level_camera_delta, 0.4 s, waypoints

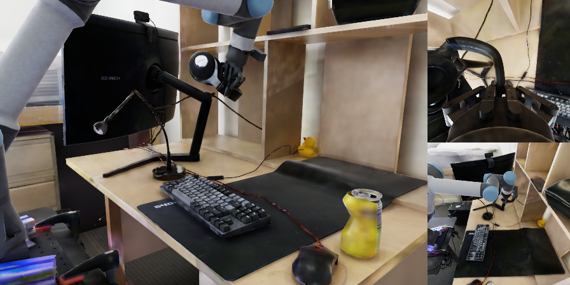R 43 48 1120, -28 90 33, 46 43 -78, 12. Camera 344, 0 20 98, 100 1 0

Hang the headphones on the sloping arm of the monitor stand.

R439462528499496511488
